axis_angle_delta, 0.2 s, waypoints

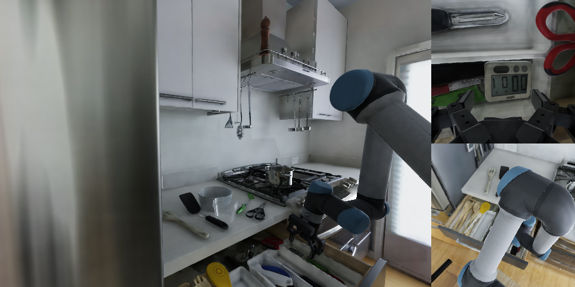R 466 147 -111, 23 6 -97, 95 23 24, 80. Camera -65 718 379, 94 -34 -7, -34 -94 0

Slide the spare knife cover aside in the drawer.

position: -0.1 -0.2 -1.4; rotation: -0.01 -0.99 -0.16 0.2; gripper: 8.0
